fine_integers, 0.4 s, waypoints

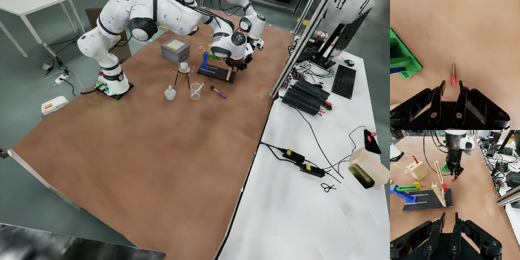R 679 -109 186, -2 57 -82, 100 4 0, 30. L 674 203 49, -4 -3 -100, 71 -70 -1, 42. Camera 860 -1147 876, -22 54 -81, 89 46 7
67938,-10876,18597,-18244,-19091,-5794,2989,67414,20310,4948,28923,12045,-764,4153

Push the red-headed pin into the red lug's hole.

67929,-10863,18600,-18244,-19089,-5789,2967,67425,20122,2620,29006,11628,-752,4194
